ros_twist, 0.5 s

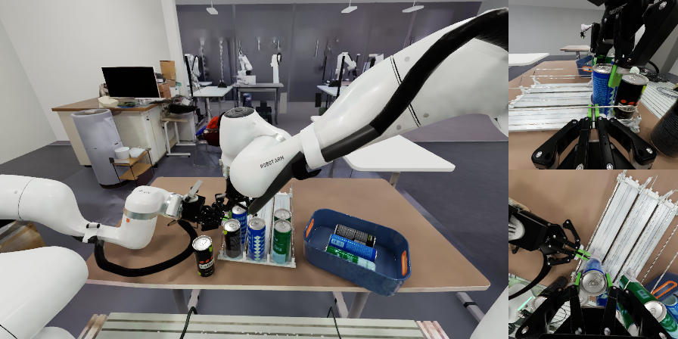R 371 74 129, 19 6 -98, 32 -95 0, 54. L 402 112 65, -13 -97 -21, -99 13 1, 5. Camera -155 7 569, 88 3 -47, 3 -100 -1

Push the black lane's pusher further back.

right_twist: {linear: {x: -0.002, y: 0.000, z: 0.001}, angular: {x: 0.00, y: 0.00, z: 0.00}}
right_gripper: {position: 0.014}
left_twist: {linear: {x: -0.001, y: 0.000, z: -0.002}, angular: {x: 0.00, y: 0.00, z: 0.00}}
left_gripper: {position: 0.000}
